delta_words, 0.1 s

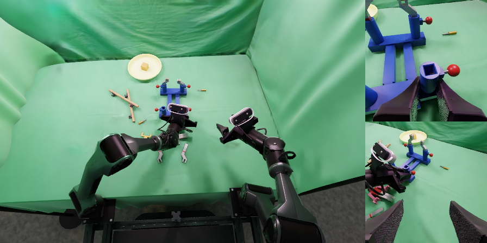R 183 708 360, -45 54 71, 84 -1 54, 69. L 9 846 479, 22 50 84, 97 -1 -24, 24. Camera 883, 1 89 46, 100 -1 0

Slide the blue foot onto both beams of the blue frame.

R right 0 tipaway 0 open 1 L up 1 away 6 tipaway 0 close 11
